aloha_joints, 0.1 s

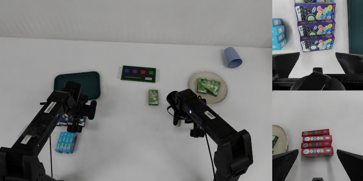R joints 25 111 85 -83 43 -47, 321 -288 69, 4 -71 -71, -98 11 -17, 87. L joints -5 93 70 -57 3 89, 324 266 49, 13 -6 -99, 99 -6 14, 87. Camera 18 18 883, 48 1 -88, 4 -100 1
[-0.088, 1.628, 1.221, -0.990, 0.048, 1.545, 0.99, 0.433, 1.931, 1.486, -1.446, 0.745, -0.813, 0.99]

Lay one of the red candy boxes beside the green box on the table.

[-0.084, 1.633, 1.226, -1.011, 0.047, 1.546, 1.00, 0.429, 1.929, 1.486, -1.463, 0.739, -0.818, 1.00]
